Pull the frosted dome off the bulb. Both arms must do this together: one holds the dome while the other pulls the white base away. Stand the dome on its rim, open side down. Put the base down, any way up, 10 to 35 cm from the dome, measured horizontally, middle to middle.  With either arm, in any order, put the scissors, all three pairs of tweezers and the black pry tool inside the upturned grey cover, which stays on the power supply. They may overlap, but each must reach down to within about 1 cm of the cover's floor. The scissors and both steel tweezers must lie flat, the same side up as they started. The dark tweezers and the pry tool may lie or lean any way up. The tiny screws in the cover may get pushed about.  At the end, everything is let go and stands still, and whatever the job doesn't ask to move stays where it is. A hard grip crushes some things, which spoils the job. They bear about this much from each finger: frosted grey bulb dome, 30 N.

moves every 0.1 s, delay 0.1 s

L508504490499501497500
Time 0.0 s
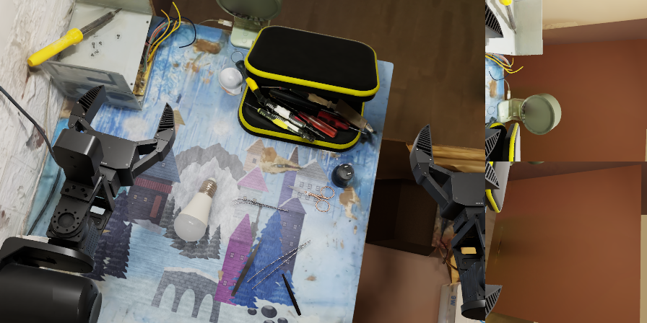C575 R577686316501522598600498500094e570686173 L464691330528525593596500471095e433686189

L516508481498501494500
L526507468494504487500e495491475
L530503461491506481500e490488473
L528500460489508482500
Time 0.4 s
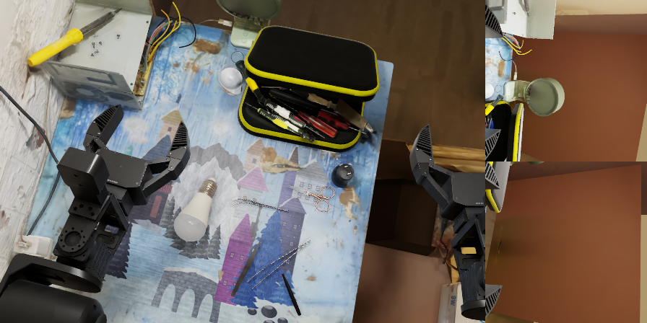C575 R577686316501522598600498500094e570686173 L472692321535525590593484468095e433684183

L527499461488509482500
L530496463486512484500e490494492
L532498464484514487500e482497503
L534499469485516495487
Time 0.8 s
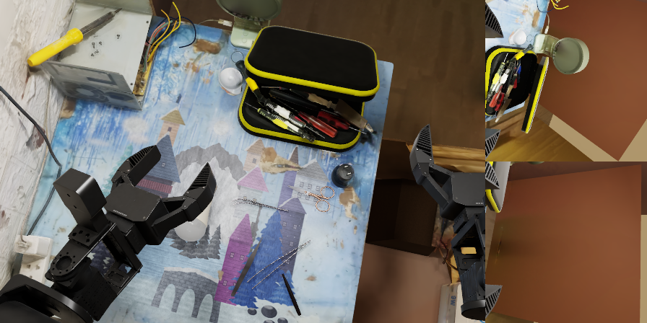C575 R577686316501522598600498500094e570686173 L485692304556531577580454461095e431682178

L537500473486518500487
L538500480488520504478e490516554
L537502486490520507484e496515566
L537509489492520511479
